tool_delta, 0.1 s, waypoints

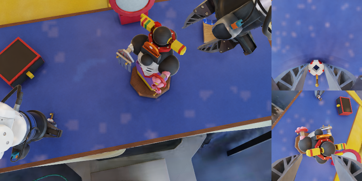R 127 516 307, -52 85 8, -58 -42 70, 46. L -252 813 192, 9 96 26, -96 1 29, 23. Camera 1036, 0 94 34, 100 0 0

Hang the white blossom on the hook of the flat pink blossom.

R501500500500501500499 L492497478500500500477
